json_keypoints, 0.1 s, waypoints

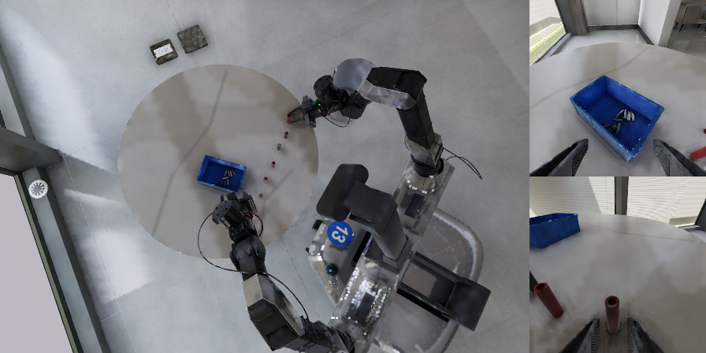R 438 -242 452, 65 48 -59, 59 -81 -1, 27. L 462 105 538, 56 -43 -71, -61 -79 0, 59. Camera 313 165 1508, 9 -16 -98, -86 -51 0
{"right": {"points": [360.5, -299.8, 523.5, 424.5, -223.7, 452.4, 451.9, -261.3, 452.1]}, "left": {"points": [395.4, 156.5, 623.6, 437.8, 73.4, 538.4, 486.2, 136.0, 538.1]}}

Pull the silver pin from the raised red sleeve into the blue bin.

{"right": {"points": [355.8, -304.7, 529.9, 419.3, -227.0, 459.8, 448.1, -265.4, 459.7]}, "left": {"points": [375.4, 168.5, 636.6, 422.6, 84.7, 554.5, 469.5, 149.6, 554.2]}}
